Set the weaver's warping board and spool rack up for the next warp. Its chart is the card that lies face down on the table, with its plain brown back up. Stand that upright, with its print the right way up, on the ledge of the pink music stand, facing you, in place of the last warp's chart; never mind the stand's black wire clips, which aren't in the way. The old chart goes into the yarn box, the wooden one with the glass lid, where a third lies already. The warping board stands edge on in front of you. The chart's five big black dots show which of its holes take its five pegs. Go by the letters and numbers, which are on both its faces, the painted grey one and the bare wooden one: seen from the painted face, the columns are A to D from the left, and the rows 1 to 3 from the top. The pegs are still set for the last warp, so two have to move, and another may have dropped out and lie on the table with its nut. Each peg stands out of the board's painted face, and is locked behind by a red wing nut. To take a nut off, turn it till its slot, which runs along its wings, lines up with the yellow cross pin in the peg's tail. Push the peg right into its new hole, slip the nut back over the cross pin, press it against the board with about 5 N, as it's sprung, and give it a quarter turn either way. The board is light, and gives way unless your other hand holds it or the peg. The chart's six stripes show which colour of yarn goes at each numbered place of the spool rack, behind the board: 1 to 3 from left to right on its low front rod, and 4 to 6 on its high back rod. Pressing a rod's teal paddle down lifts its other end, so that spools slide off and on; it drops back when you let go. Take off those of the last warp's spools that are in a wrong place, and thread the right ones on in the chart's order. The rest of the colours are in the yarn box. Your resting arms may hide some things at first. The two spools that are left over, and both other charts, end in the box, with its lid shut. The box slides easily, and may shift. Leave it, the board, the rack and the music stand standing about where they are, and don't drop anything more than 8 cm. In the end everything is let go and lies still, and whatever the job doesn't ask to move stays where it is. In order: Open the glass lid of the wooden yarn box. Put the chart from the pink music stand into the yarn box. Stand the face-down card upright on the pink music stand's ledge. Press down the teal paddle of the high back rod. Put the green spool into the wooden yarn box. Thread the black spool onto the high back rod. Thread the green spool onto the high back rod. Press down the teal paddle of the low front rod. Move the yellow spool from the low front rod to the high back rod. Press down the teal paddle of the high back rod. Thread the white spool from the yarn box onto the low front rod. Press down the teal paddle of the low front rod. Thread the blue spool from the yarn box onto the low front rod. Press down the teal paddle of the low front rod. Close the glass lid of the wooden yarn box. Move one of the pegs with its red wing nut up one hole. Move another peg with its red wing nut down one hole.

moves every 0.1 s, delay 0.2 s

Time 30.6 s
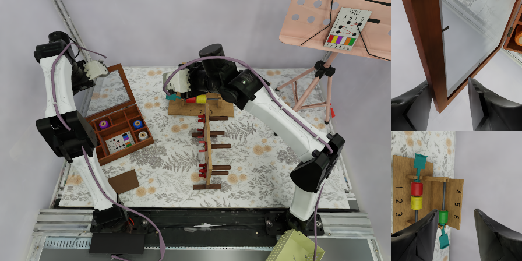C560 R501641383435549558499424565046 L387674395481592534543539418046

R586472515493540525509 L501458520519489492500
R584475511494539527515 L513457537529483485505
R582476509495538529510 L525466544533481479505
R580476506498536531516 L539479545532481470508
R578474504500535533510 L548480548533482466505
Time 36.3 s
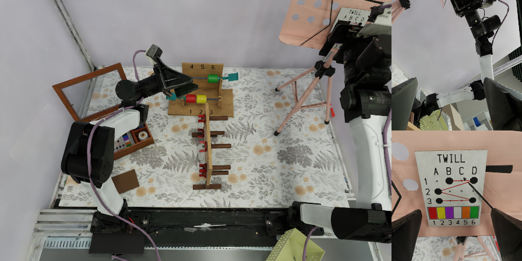C560 R609607386525495597597499474086 L503635371592469521480412456087

R500502502
R500502501
hold
hold
hold
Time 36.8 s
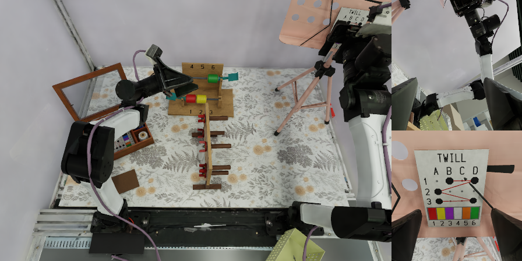C560 R609608387526496597597499474086 L503635371592469521480412456087

R499499504
R499499509502499500500
R500502512501500500500
R502506513
R501506508
R501503504
R501502501
R501502501
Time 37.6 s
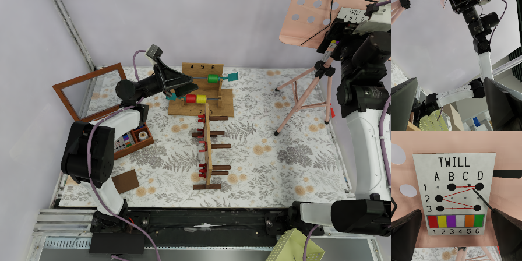C560 R609608390526495597597499474086 L503635371592469522480412456087

R501503501
R501504501
R501504501
R501504501
R500504501
R500505501
R500504501
R500504501
R500504501
R500504501
R500504500
R500503500
hold
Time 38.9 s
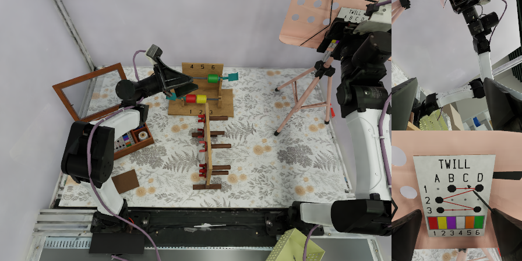C560 R609608391526494597597499474086 L503635371592469522480412456087

hold
hold
hold
R500499500499500500475
R500499499499500500475
R500499499499500500481
